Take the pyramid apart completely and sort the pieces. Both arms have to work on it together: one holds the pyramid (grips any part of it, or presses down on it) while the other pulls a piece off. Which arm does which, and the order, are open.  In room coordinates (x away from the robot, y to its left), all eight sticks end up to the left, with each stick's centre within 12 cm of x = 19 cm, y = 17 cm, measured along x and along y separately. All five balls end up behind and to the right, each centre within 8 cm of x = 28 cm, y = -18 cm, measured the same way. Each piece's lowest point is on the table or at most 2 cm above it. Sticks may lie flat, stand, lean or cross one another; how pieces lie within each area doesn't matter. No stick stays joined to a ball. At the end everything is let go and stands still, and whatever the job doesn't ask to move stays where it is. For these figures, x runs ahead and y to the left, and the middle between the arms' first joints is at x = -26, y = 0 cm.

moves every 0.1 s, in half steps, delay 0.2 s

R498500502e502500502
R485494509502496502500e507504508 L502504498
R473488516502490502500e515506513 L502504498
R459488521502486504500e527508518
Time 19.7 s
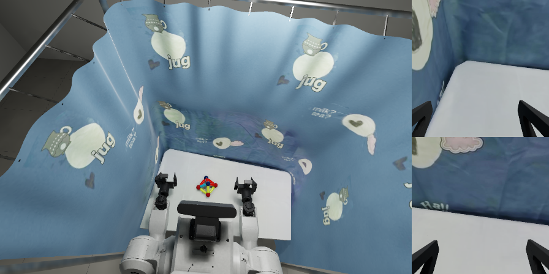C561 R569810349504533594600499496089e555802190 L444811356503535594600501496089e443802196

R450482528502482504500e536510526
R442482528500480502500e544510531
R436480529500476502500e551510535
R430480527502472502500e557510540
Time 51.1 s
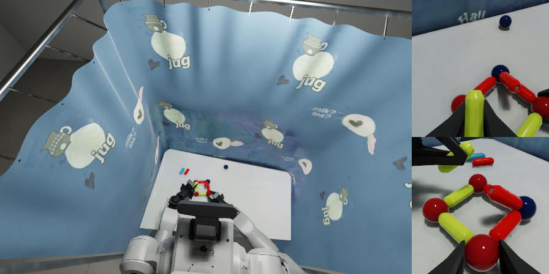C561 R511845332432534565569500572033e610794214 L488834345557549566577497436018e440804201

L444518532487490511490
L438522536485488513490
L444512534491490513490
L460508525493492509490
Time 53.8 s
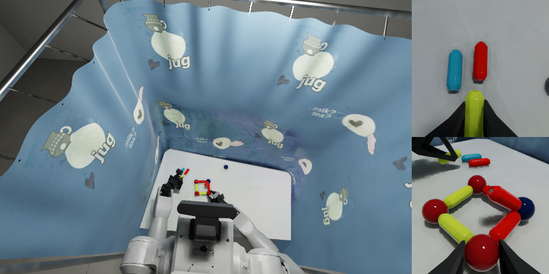C561 R511845333436534569573499569033e608795212 L463846359535571561586500450017e439809217

R453500491498536504500 L500508498500500500515e520500499
R455498491498534504500 L502504500500498500515
R470498494498522502500 L500504498498500500512
R478498498498512502500
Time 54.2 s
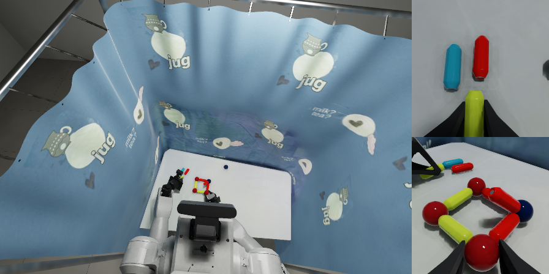C561 R507844333454533583587498549033e597799205 L463848359535571561587500450024e442809217

R490500499 L498496500
L500490504
L510466503
L518444505502504500500
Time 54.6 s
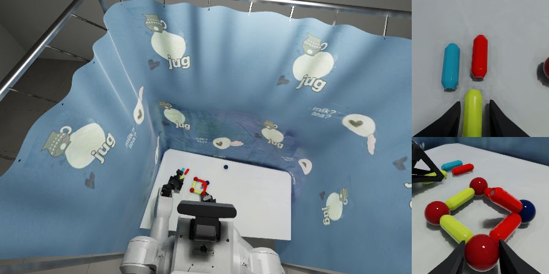C561 R502844331460533585591501542033e589801202 L464849359535571561587499450030e442809217

L538434493502510500500
L545442483502512502500e506500496
L544454477500512502500e511498491
L554470470500512500500
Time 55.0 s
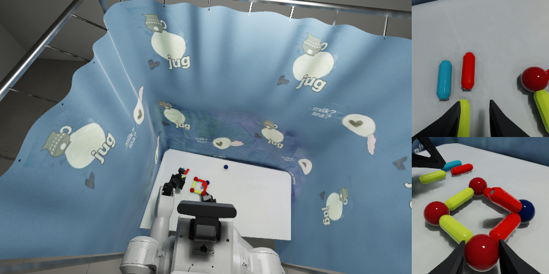C561 R502844332460533585591500542033e589801202 L469839358538571559585500447030e442809218

L566484465498514498500
L567492459498516500500
L540498469498510502500
L536500471498510502500e519496483
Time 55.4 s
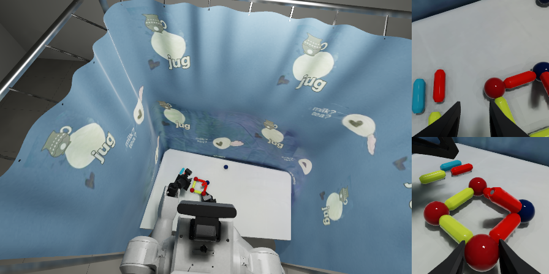C561 R502844332460533585591500542033e589801202 L481833354543570556579500439030e443809216

L538502471498510502500e525496484
L546502471498510500500
L550498470500512496500
L529500480500508500500
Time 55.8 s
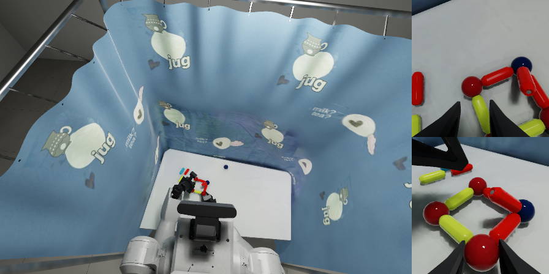C561 R502844332460533585591500542033e589801202 L488833349545572552575501433030e445808214

L509502489e519498491
L509502491500502500500e523498490
L515500487498502498500
L521500484498504498500
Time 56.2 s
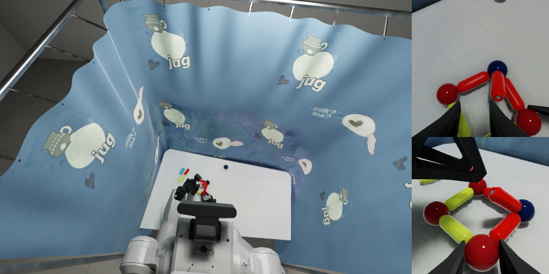C561 R502844332460533585591500542033e589801202 L494833346548572550571501430030e446808213

L515500487
L511502489500504500500e517498491
L513502489e519498491
L513500491
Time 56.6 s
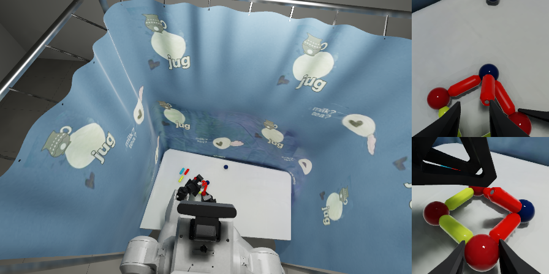C561 R502844332460533585591500542033e589801202 L497833344550572549570501428030e448808212

L508500493
L502502494498502500500
L500502494
Le508498495
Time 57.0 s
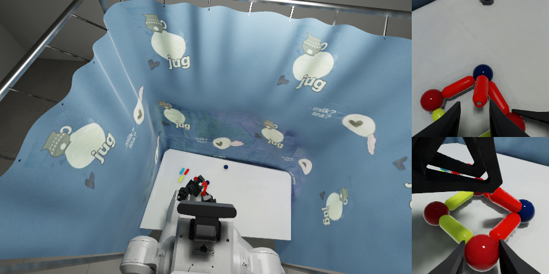C561 R502844332460533585591500542033e589801202 L499833343550572548569500427030e450807211

Le512498495
hold
hold
hold
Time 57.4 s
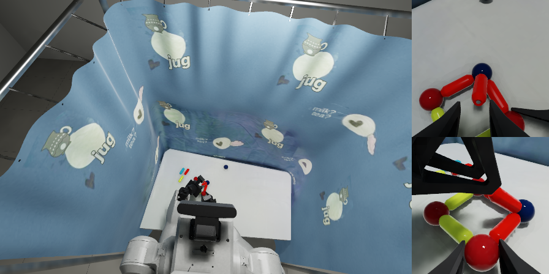C561 R502844332460533585591500542033e589801202 L499833342551572547568500427030e451807211

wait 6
L504512500502510498500
L508522501506518496500
L517538511504516496500
L519550519500508500500
L521532521
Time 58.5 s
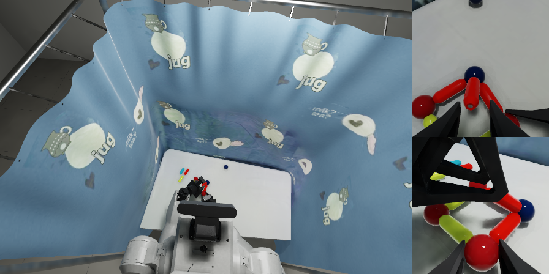C561 R502844332460533585591500542033e589801202 L501835341556570545562500422030e450807211

L519512519
L511500511
L505498508
L502498504502500500479
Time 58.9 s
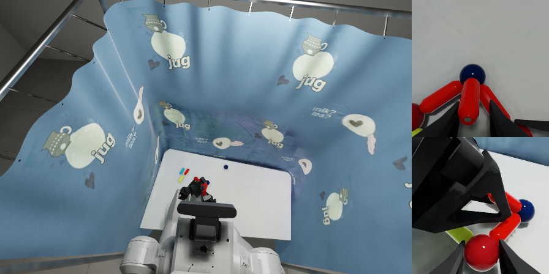C561 R502844332460533585591500542033e589801202 L503842344557570543560500420030e450808214

L500500504500500500479
L502500502500500500489
L502500500500502498493
L502500500500500500493
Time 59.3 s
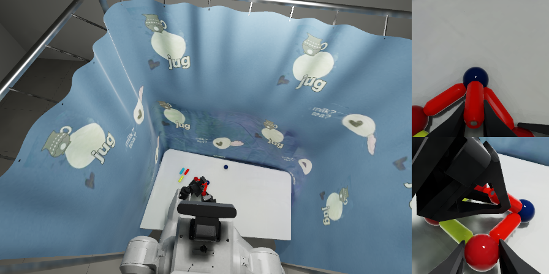C561 R502844332460533586591500542033e589801202 L503842345556570544561501421017e450808214

L500500500500500500493
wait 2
L498496494
L495494488
L491492481
L488488479
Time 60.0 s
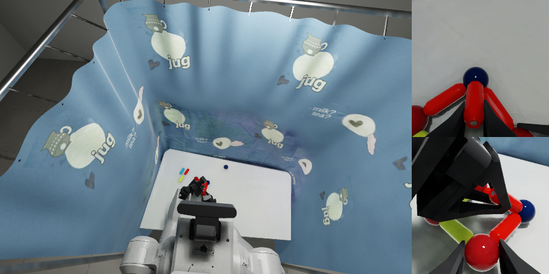C561 R503844332460533586591500542033e589801202 L504842345557570544561500420017e450808214

L486490475
R504500502 L488494475e479494479
R506498504 L481478481e475498490
L469464492
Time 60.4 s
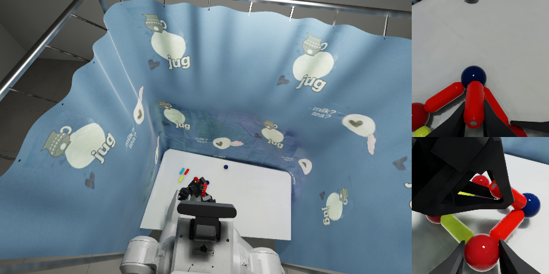C561 R502844331460534585590500543033e589801201 L503839342557569544561501420017e449808212

L465456511502496500490
L458460525504492498490
L461486545504484496490
L468508560504478496490
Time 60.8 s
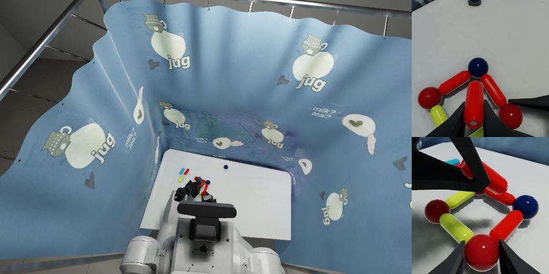C561 R503844332461534586591500542033e589801201 L497832341557569545561500421017e446807212

L480514554504480496490
L488516551505482492490
L480520558505480492490
L472524564506476494490
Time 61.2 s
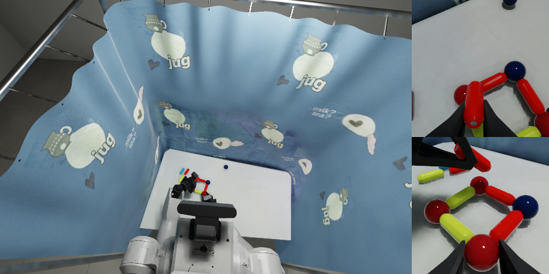C561 R503844332461534586591500542033e589801201 L491834351552567553571501430017e451808215

L483516549506482496490e510504525
L491510539504486496490e493504521
L488512531502490498490
L474512536504488502490
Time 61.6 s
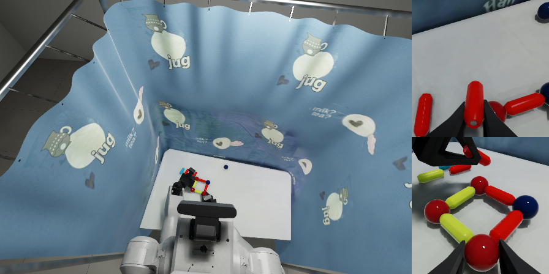C561 R503844332461534586591500542033e589801201 L488837361547562563580499440017e458809219

L484510527504490500490
L495508520502494498490e483504511
L499504516502494498490e473504510
L491504513
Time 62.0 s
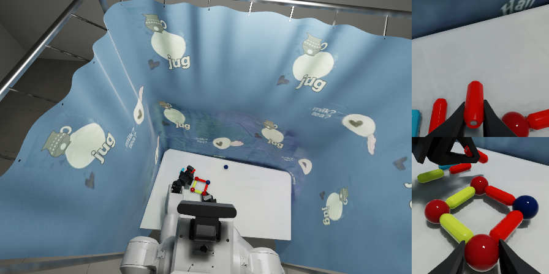C561 R503844332461534586591500542033e589801201 L484839367543561567584500446017e457809222

L479506514502494502490
L487506513
L493506515502496500490e483502509
L495502512e476502508
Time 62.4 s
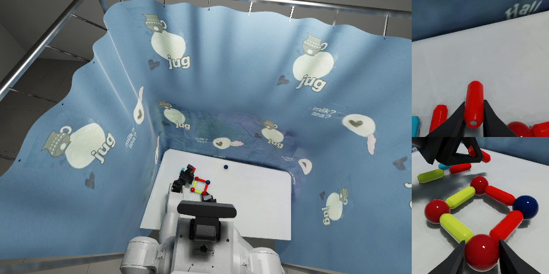C561 R503844332461534586591500542033e589801201 L483840369542560569585500448017e455810224

L496500506
L490500503
L494500500
L496500500
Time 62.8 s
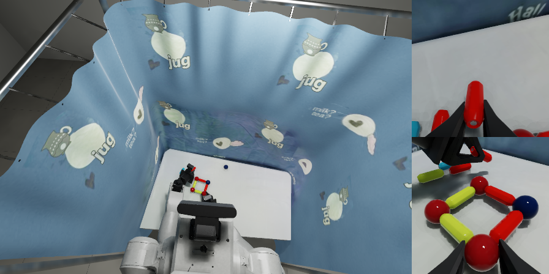C561 R503844332461534586591500542033e589801201 L484841371541559570586500449017e453810225

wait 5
R500496502496500498500 L498508500
R498490504492498497500 L500514500
R503476508481492489500 L500526500
R507464512471484486500 L500532500
